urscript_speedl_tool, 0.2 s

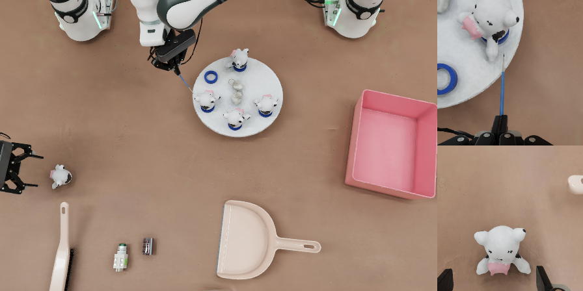R -580 946 255, 50 86 7, -9 13 -99, 84. L -159 895 579, 15 97 -20, -77 -2 -64, 3. Camera 1047, -2 94 34, 100 2 0

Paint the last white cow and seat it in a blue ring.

speedl(in_tool([0.006, -0.002, 0.000, 0.00, 0.00, 0.01]), a=5) # right
rq_move(13) # right
speedl(in_tool([0.000, 0.000, 0.000, 0.00, 0.00, 0.00]), a=5) # left
rq_move(255) # left
